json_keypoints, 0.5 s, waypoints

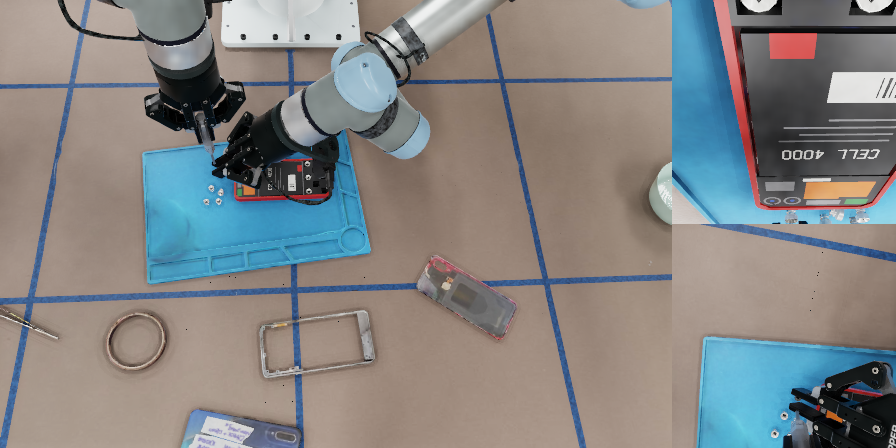R 396 -132 138, 0 -1 -100, -17 98 -1, 15. L 393 -124 29, -1 -72 -70, 100 0 0, 15. Camera 847 -4 805, -41 7 -91, 6 100 5
{"right": {"points": [395.4, -131.2, 258.0, 399.0, -149.2, 138.1, 393.0, -115.1, 137.8]}, "left": {"points": [393.4, -38.1, 112.0, 410.1, -124.4, 28.5, 375.3, -124.3, 28.6]}}

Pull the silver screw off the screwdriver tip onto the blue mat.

{"right": {"points": [394.6, -130.7, 258.9, 391.1, -140.3, 138.9, 398.8, -121.8, 138.8]}, "left": {"points": [394.0, -23.9, 132.6, 414.8, -110.2, 49.2, 372.9, -110.2, 49.4]}}
